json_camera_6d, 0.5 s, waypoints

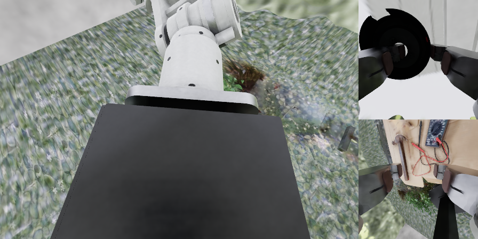R 487 547 131, 38 18 91, -73 66 17, 101. L -153 -840 350, -7 -50 -87, 81 48 -34, 74. Base. Head 95 62. Camera 1236, 0 -47 -88
{"right": {"position": [0.487, 0.547, 0.131], "rotation": [0.569, 0.728, -0.383, -0.730, 0.661, 0.174], "gripper": 0.101}, "left": {"position": [-0.153, -0.840, 0.350], "rotation": [-0.580, 0.726, -0.370, 0.812, 0.477, -0.336], "gripper": 0.074}, "base": [0.000, 0.000, 0.000], "head": [1.660, 1.083]}

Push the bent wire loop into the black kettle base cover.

{"right": {"position": [0.487, 0.548, 0.130], "rotation": [0.569, 0.728, -0.383, -0.730, 0.661, 0.173], "gripper": 0.101}, "left": {"position": [-0.154, -0.842, 0.347], "rotation": [-0.580, 0.726, -0.370, 0.812, 0.477, -0.336], "gripper": 0.073}, "base": [0.000, 0.000, 0.000], "head": [1.659, 1.081]}
